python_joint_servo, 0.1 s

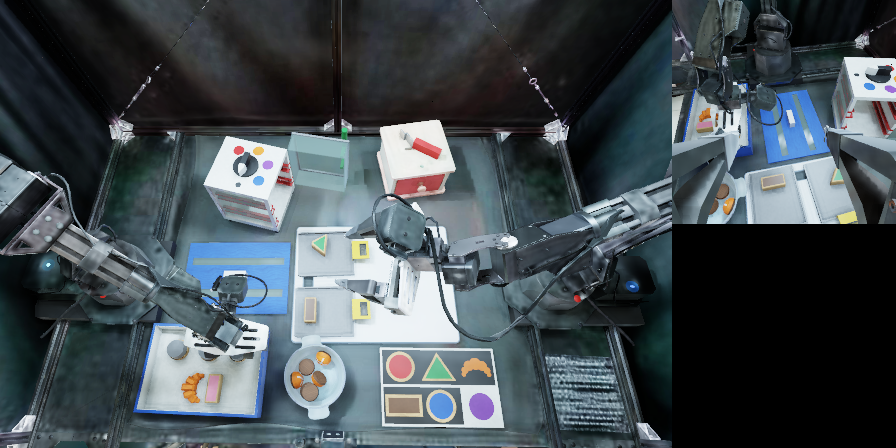R joints 20 -16 22 -51 36 60, -54 -23 328, 17 86 -48, 98 -19 0, 61. L joints -26 5 35 1 50 -116, -151 198 42, 0 1 -100, 2 100 1, 36. Camera -255 -14 878, 42 1 -91, 1 -100 -1
right.servo_j([0.346, -0.279, 0.378, -0.884, 0.630, 1.055])
right.gripper.move(0.061)
left.servo_j([-0.457, 0.085, 0.614, 0.011, 0.869, -2.028])
left.gripper.move(0.036)

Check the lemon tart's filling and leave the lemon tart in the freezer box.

left.servo_j([-0.448, -0.019, 0.561, 0.016, 0.971, -2.021])
left.gripper.move(0.025)
